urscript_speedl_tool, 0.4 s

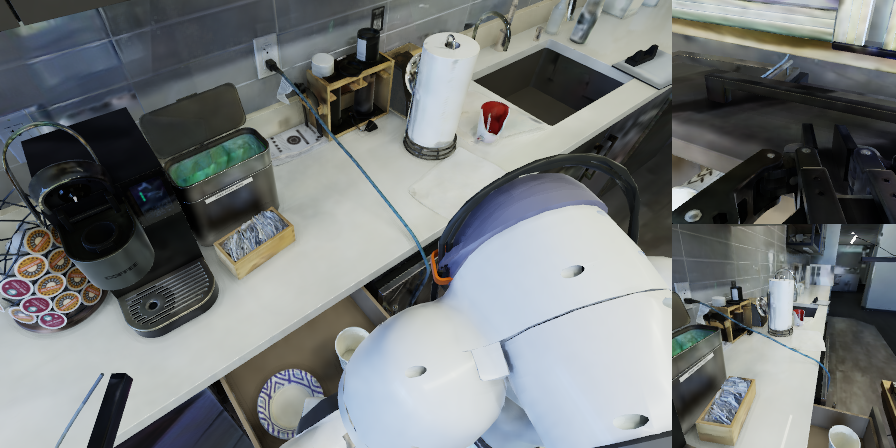R 18 890 177, 24 90 35, -75 41 -52, 19. Camera 1021, 0 77 63, 100 0 0

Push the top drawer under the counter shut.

speedl(in_tool([-0.124, 0.009, 0.023, 0.00, -0.31, 0.00]), a=5)
rq_move(202)
